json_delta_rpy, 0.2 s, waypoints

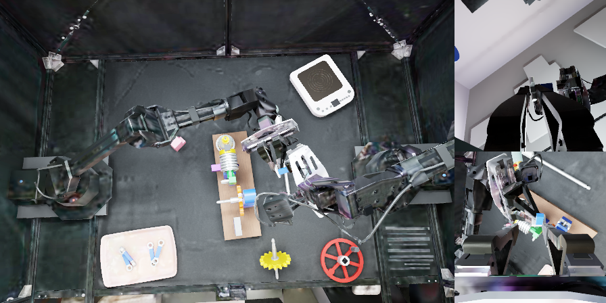R -24 -128 307, 41 23 -88, -76 -44 -47, 30. L -2 -105 233, -96 -16 22, 25 -84 48, 4. Camera -158 24 1053, 23 -1 -97, -4 -100 0

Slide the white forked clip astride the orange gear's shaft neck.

{"right": {"position": {"x": 0.1, "y": 0.0, "z": 0.6}, "rotation": {"roll": 0.3, "pitch": 0.0, "yaw": 0.1}, "grip": 0.55}, "left": {"position": {"x": 9.3, "y": 5.0, "z": 6.8}, "rotation": {"roll": 0.5, "pitch": 2.9, "yaw": -0.5}, "grip": 0.00}}
